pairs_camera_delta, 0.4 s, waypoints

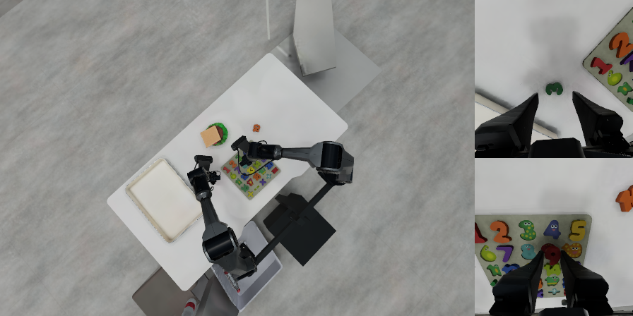R 68 -4 915, 0 12 99, 77 -64 7, 27. L -150 94 896, -1 12 99, 100 9 0, 60. Camera 943, 0 -12 -99

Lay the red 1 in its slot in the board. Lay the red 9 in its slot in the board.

R: position x=-4 y=+5 z=+4 rotation rx=+0.0 ry=-0.3 rz=+2.1 grip=-4 | L: rotation rx=-0.2 ry=+0.1 rz=-0.3 grip=+1
